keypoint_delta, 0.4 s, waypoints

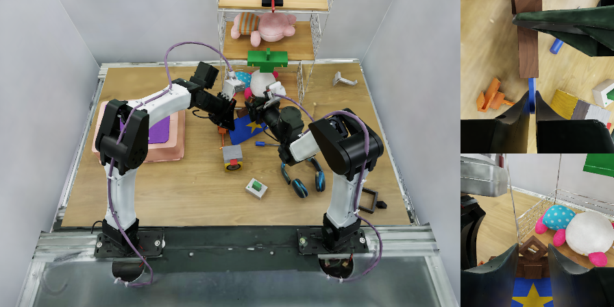R 57 718 604, -52 -7 85, 85 1 52, 35. L -12 778 546, 71 70 10, 49 -38 -79, 5. Camera 861, -2 87 49, 100 2 0

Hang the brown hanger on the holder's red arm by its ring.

R500502499531507518470507481 L500498500511493486490508520
